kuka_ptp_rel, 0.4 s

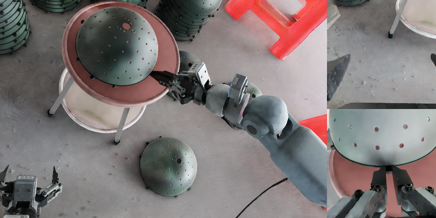R joints -54 37 0 112 41 -25 -16, 489 -87 357, 58 67 -47, 75 -66 0, 10. L joints 114 -74 -30 -122 -12 15 -2, 303 216 215, 80 -11 -59, -12 -99 2, 101. Camera 163 179 1028, 30 -36 -88, -15 -93 33

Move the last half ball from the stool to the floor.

R: PTP_REL {A1 -18.39, A2 -4.68, A3 8.05, A4 8.83, A5 3.00, A6 9.54, A7 14.98}
R: GRIP(0.0)
